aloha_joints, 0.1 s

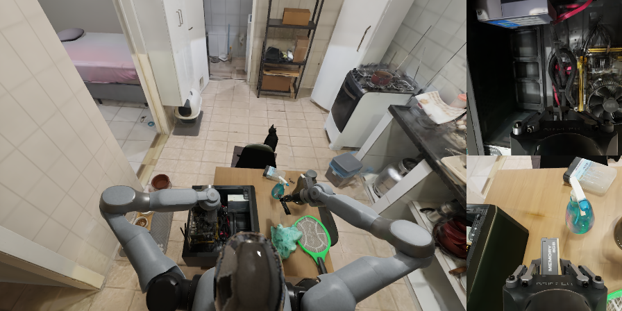R joints 54 32 -111 100 127 -36 5, 528 -243 199, 34 38 -86, 26 -92 -31, 33. L joints 139 42 -87 -118 11 -9 53, 412 99 174, 18 -21 -96, -8 97 -23, 11. Camera -89 33 1241, 67 3 -74, 6 -100 2
[2.421, 0.734, -1.518, -2.065, 0.197, -0.161, 0.930, 0.11, 0.937, 0.560, -1.938, 1.738, 2.218, -0.626, 0.090, 0.33]

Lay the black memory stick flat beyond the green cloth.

[2.423, 0.744, -1.500, -2.063, 0.205, -0.159, 0.958, 0.10, 0.948, 0.604, -2.002, 1.724, 2.207, -0.580, 0.064, 0.19]
